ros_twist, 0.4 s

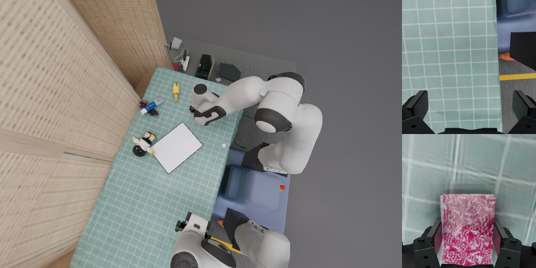R 536 -361 26, 2 1 -100, -98 -20 -2, 51. L 322 247 296, -3 -1 -100, -100 2 3, 85. Camera 368 44 1076, 10 -25 -96, -93 -36 0

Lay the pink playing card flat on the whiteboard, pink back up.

right_twist: {linear: {x: 0.032, y: 0.108, z: 0.004}, angular: {x: 0.00, y: 0.01, z: 0.00}}
right_gripper: {position: 0.041}
left_twist: {linear: {x: 0.000, y: 0.000, z: 0.000}, angular: {x: 0.00, y: 0.00, z: 0.00}}
left_gripper: {position: 0.085}
